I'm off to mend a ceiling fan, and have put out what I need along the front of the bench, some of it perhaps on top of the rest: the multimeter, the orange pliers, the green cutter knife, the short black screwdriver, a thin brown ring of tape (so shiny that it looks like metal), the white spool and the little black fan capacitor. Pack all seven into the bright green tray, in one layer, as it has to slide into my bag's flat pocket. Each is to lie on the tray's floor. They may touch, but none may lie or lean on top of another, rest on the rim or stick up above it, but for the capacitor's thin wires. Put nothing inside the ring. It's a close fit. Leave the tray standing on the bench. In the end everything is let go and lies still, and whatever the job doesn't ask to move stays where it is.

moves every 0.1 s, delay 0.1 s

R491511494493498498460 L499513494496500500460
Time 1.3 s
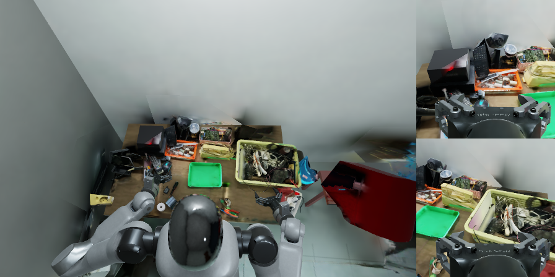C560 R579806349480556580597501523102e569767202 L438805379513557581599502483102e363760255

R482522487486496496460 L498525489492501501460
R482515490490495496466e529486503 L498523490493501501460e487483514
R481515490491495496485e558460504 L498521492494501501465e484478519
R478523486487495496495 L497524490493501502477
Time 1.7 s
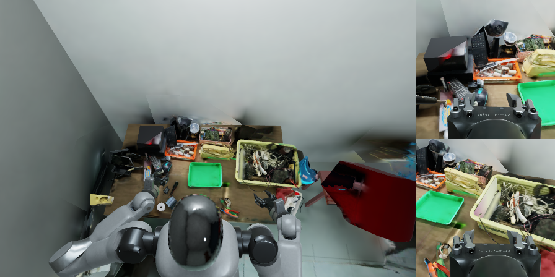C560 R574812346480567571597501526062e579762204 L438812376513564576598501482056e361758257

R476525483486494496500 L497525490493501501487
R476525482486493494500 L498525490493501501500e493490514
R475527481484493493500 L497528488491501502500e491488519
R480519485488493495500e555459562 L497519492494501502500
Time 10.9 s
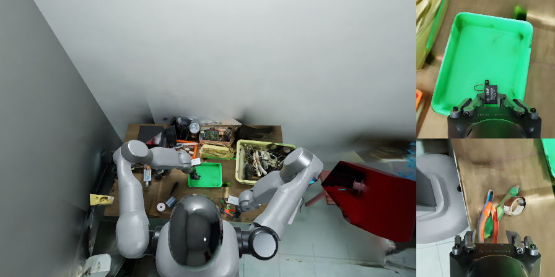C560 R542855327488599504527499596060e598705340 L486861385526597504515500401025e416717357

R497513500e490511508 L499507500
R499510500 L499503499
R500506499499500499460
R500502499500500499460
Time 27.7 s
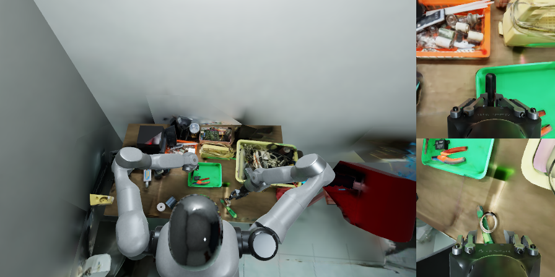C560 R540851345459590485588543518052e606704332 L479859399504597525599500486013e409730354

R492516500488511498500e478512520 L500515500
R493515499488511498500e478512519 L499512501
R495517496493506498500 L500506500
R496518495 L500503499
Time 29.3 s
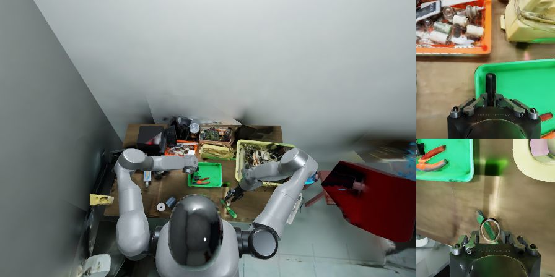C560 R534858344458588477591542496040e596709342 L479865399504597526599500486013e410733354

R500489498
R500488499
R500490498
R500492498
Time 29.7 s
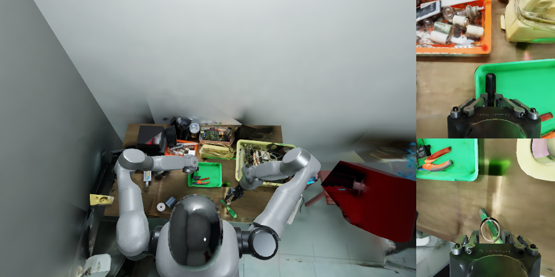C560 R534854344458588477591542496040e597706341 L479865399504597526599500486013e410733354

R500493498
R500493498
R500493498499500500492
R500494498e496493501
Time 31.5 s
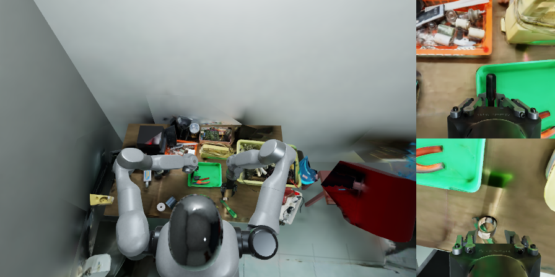C560 R533857350492593464599512509054e576707352 L479860399503597526599500486019e409731354

R498511497 L502473500
R499507498e506510498 L498478489500497499540e483498493
R498506499e507509498 L492478477500493500540e476501489
R498505498 L495480476499494499540
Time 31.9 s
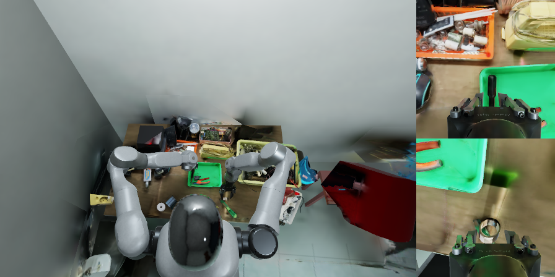C560 R532861348492593464599512509054e577713352 L477849398502596526599501490039e404726352

R499503499501500500474 L497489471499496499523
R499501501501500500474 L490495469500494500512
R499500500500500500481 L489500462500494500500e478512486
R499499500500500500487 L493501473499497499500e483513488
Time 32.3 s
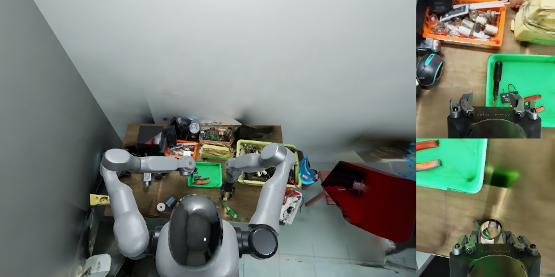C560 R532862348492593465599512509042e578714352 L473845387500596527600501499070e396726349

R499499500500500500487 L494501472499496499500
R499500500500500500487 L491500472500493499500
L491503466499494500500
R500493499501500500490e508496497 L489502467499493500500
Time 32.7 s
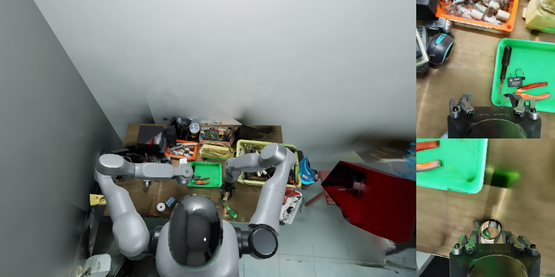C560 R532862348492593465599512509042e579714351 L468847374497597526600500508071e389731344

R500486500502500500490e511490495 L489501466500492500500e484513486
R499487501 L492502474500495500500e488512488
R499482502508500501490 L495502474499494499500
R500475501515500500490 L491500474500491499500
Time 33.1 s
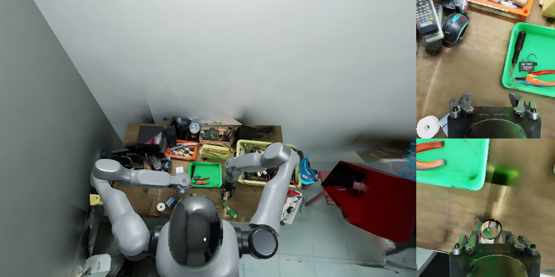C560 R532858349492594468599512509042e582711350 L464847365495597526599501517071e386734341

R500479497510499500490 L489501469500490500500
R499491493e514499493 L491502470499490500500
R502500499e513509495 L493501474499490499500
L492501477500490500500
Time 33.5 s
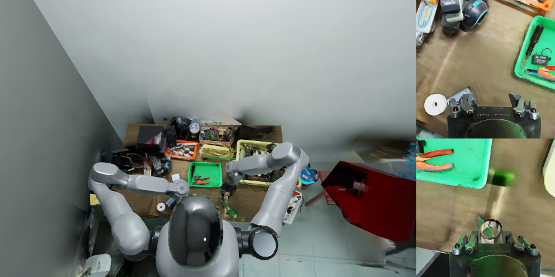C560 R532852349492597479599510511042e587705347 L459848353491597525594500533071e383737338

L492501479500490500500
L494501480499490500500
Re508506497 L494501483499490500500
Re509507496 L495500484500490500500
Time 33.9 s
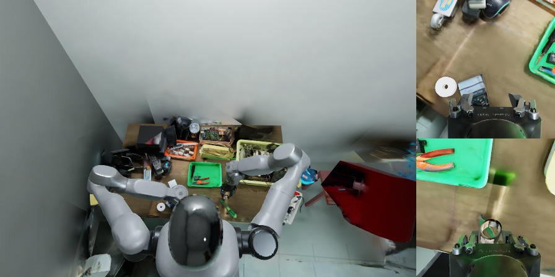C560 R531852349492597479599510511042e589707346 L456849347488597523589500545071e382739336

L495500486500490500500
L496500488500491499500
L498500493500494499500
L498500494500494500500
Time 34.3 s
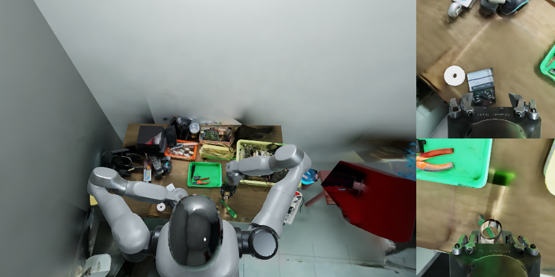C560 R531852349492597479599510511042e590708345 L454849342485597522582500557071e381742335

Re508506496 L498499494500493500500
Re508506496 L499500493500494500500e496514490
L500499496500497500500
L499500495499495499500
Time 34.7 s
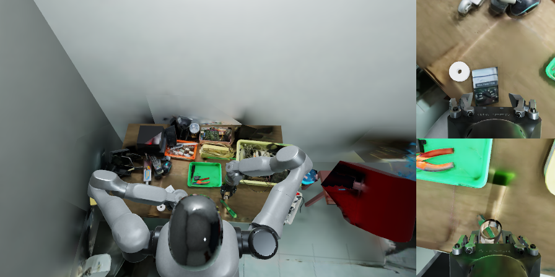C560 R531852349492597479599510511042e592709345 L453849340483596521578500563071e380745332

L499499496500493499500
L498500494500493500500
L500500496499496500500
hold
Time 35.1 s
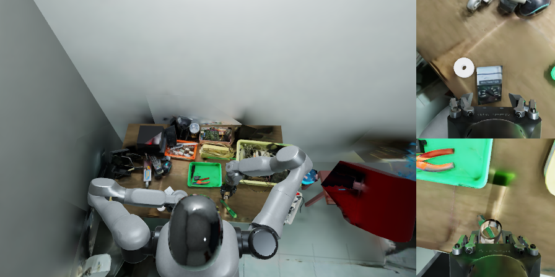C560 R531852349492597479599510511042e592709344 L453849337482597519572500569071e378752326

hold
hold
hold
R491497512505498501490
R482493524511496502490
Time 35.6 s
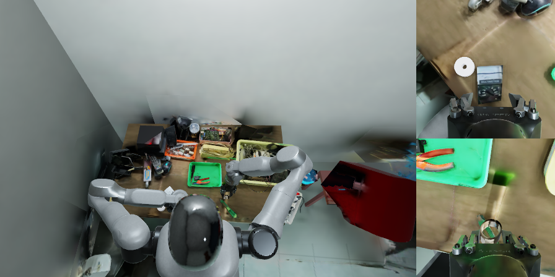C560 R531852350492598480599510511042e592709344 L453849338482597518572500569071e378753326

R483493519510497502490
R483492519509497502490
R480493524510496502490e499503501
R479492525510497502490e499505501
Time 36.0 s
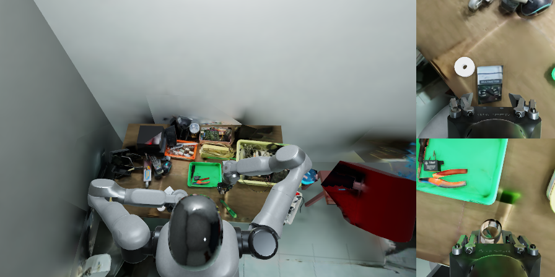C560 R525850359491599494598510517042e591709345 L453849338482597518572501569071e378753326

R478495523510497503490
R478497526513496503490
R483498517509497503490
R484501513508496503490
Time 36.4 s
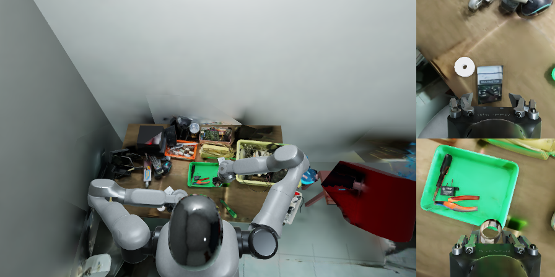C560 R517848370487599511597510524042e589711346 L453849338482597518572501569071e378753326

R482503521512496504490
R480505521514495505490
R482507518514495505490
R485508513513495505490
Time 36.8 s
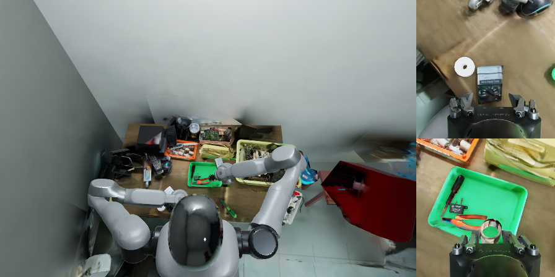C560 R511848380482594527595509531042e588713347 L453849338482597518572501569071e378753326

R487509511513495505490
R489509510513495506490e489508505
R490509509513495506490e487508506
R493508510513495505490
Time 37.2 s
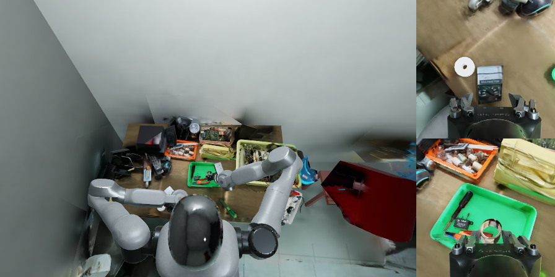C560 R505851386472585545591510540042e586718348 L453849338482597518572501569071e378753326

R493508509513495506490
R494508507513495507490
R495508506511496506490e489514504
R499507503506497503490e487506505
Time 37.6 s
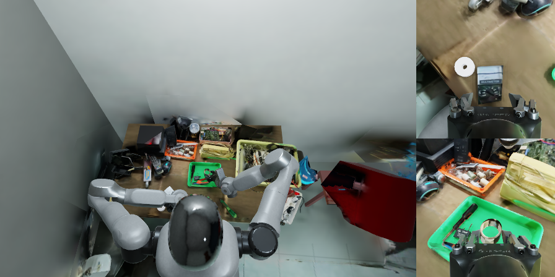C560 R502852391461572558587509548041e584724349 L453849338482597518572501569071e378753326

R497504503507497503490
R497502505509497505490
R498506502508497505490
R499505504506498503490
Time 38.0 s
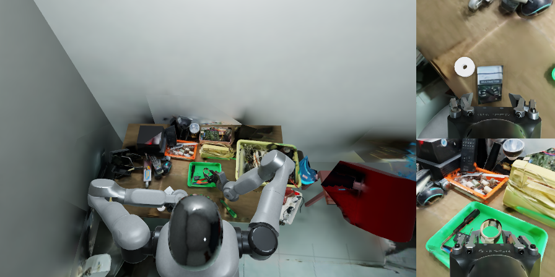C560 R500853393454562564585509552041e581728350 L453849338482597518572501569071e378753326

R498505504504498502490
R497503504503498502490e505511496
R499502502e506507496
R501501502
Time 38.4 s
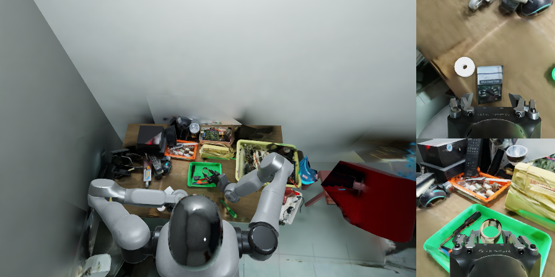C560 R499854394450557566583508555041e581733349 L453849338482597518572501569071e378753326

hold
hold
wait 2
R500505500 L496510504
R499510499 L492521508
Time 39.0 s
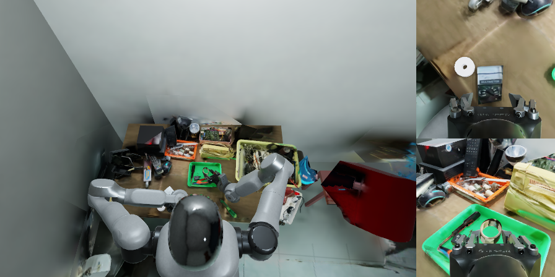C560 R500855394450556566583508555041e582734348 L453850338482597518572500569071e378753325

R499515499 L490526508500500500500
R498516500 L491525507
R499514501 L493521505
R499511500 L495518504
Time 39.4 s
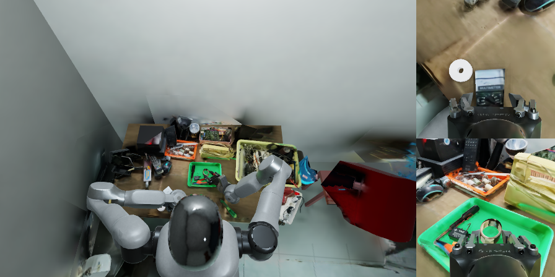C560 R500860394450556566583508555041e580738348 L450859341482597518573500569071e377756322

R499506499 L497513503e500510491
R500503499 L499509502e500510491
L499505501500500500473
L499502501501500500473
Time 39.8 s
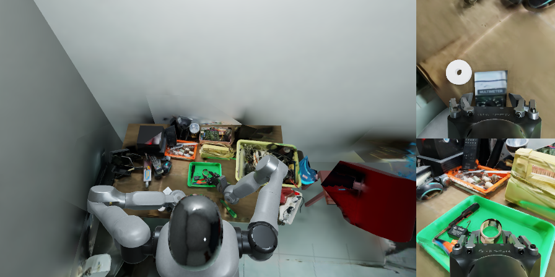C560 R499862394450556566583508555041e577739349 L449864341482597518573501569068e377759320

L500500501501500500480
L500500501500500500486
L500500501500500500486
L500500501500500500486
L500492501
L500485501
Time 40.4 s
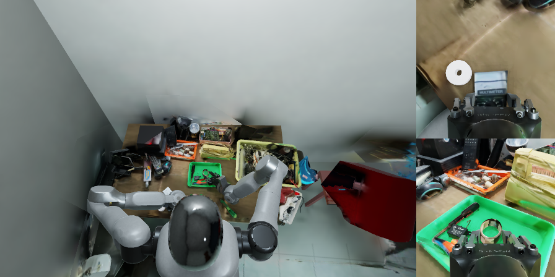C560 R499863394450556566583508555041e577739349 L448864342482597518573501569059e376759320

L502487500
L502488500
L501488500
L501488501
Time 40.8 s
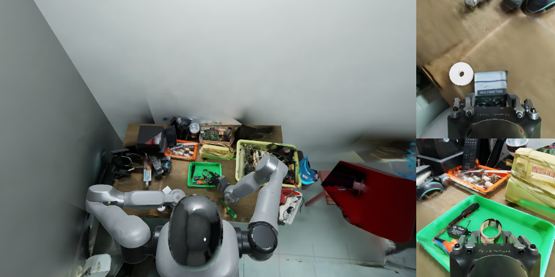C560 R499863394450556566583508555041e577739349 L448859342482597518573501569059e376757320

L502490501
L501492500
L501492501
L500492500
